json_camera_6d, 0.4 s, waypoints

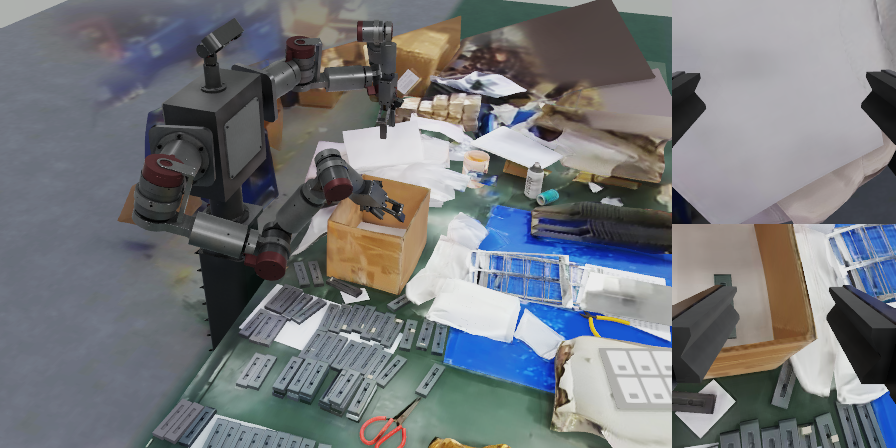R 150 -20 1837, 48 36 80, 83 12 -55, 51. L 175 -307 2291, 3 83 55, -35 53 -78, 82. Camera 1285, 0 -83 -56
{"right": {"position": [0.150, -0.020, 1.837], "rotation": [0.295, -0.924, 0.243, 0.825, 0.118, -0.552], "gripper": 0.051}, "left": {"position": [0.175, -0.307, 2.291], "rotation": [0.936, 0.168, -0.308, -0.350, 0.526, -0.775], "gripper": 0.082}}

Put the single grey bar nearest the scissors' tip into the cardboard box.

{"right": {"position": [0.165, 0.102, 1.722], "rotation": [0.455, -0.864, 0.217, 0.707, 0.202, -0.677], "gripper": 0.058}, "left": {"position": [0.176, -0.308, 2.294], "rotation": [0.936, 0.168, -0.308, -0.350, 0.526, -0.775], "gripper": 0.082}}
